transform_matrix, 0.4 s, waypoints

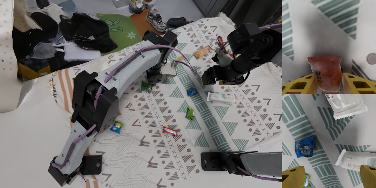R 323 -272 92, -1 3 -100, 0 -100 -3, 66. L 387 -23 24, 5 -8 -100, -100 -2 -4, 29. Camera 138 48 551, 29 -1 -96, -2 -100 1
right matrix: 1.000 -0.003 -0.011 0.323 -0.003 -0.999 0.033 -0.272 -0.011 -0.033 -0.999 0.092; gripper: 0.066
left matrix: 0.016 -0.999 0.046 0.387 -0.997 -0.019 -0.079 -0.023 0.080 -0.045 -0.996 0.024; gripper: 0.029

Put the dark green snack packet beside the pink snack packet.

right matrix: 1.000 0.001 -0.017 0.322 0.002 -0.999 0.038 -0.271 -0.017 -0.038 -0.999 0.092; gripper: 0.065
left matrix: -0.001 -1.000 0.027 0.384 -0.996 -0.002 -0.090 -0.027 0.090 -0.027 -0.996 0.021; gripper: 0.039
